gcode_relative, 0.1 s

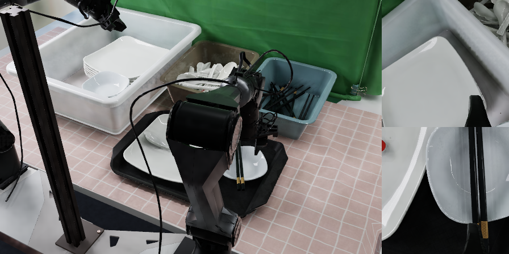R 243 -257 126, 25 6 -97, 39 -92 4, 50. L 375 179 301, 71 -17 -68, -51 -79 -34, 43. Camera -494 -523 802, 69 38 -62, 48 -88 -1

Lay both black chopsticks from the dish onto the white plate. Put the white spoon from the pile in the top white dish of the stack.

T1 G91 G1 X2.3 Y1.2 Z-3.9 A-0.1 B1.7 C0.5 S45.8
T2 G91 G1 X19.0 Y-22.8 Z-18.4 A2.9 B2.4 C-2.7 S34.9
